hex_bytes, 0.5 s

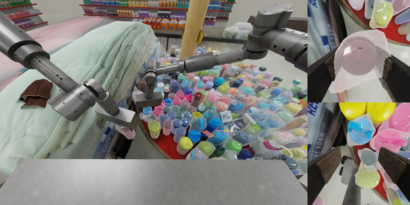R -41 548 418, -10 97 20, 97 5 23, 65. L -132 466 251, 6 99 16, 94 0 -34, 50. Base. Head 0 49. Camera 751, 0 75 66, 100 0 0

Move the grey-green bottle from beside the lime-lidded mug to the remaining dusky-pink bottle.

6069107BA72E7538EF2D4800800800800800800743800800800800800
